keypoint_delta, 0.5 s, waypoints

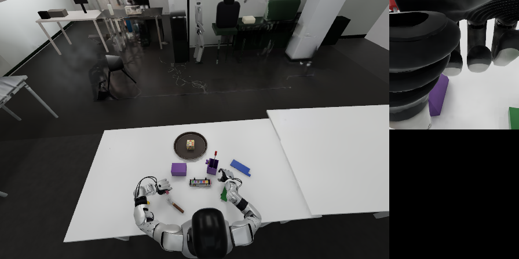R 146 1008 432, -49 86 15, -21 6 -98, 44, tips -10 -73 133, -10 -131 132, 4 -79 86, 19 -84 84, 33 -87 74. L -199 1031 343, 0 100 0, 85 0 53, 16, tips -10 82 132, -13 111 133, -1 79 85, 14 83 83, 28 83 77. Camera 1062, -1 77 64, 100 2 0

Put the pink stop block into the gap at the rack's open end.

R500500500500499504499500495t500500500i500500500m500500500r500500500 L540465497488501489514501508i500500500
